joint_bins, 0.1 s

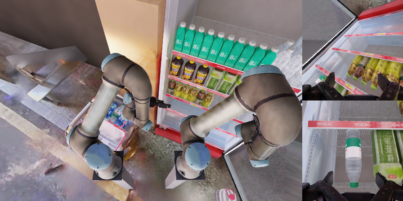R joints 2 -67 138 -208 -35 -37, 366 -695 161, 83 -39 -39, 42 91 1, 87. L joints 51 -38 131 -235 -125 -15, 418 -128 -10, 16 -85 -51, 70 46 -55, 87. Camera -189 -9 1009, 53 -1 -85, 0 -100 0

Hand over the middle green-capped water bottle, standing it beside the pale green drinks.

done
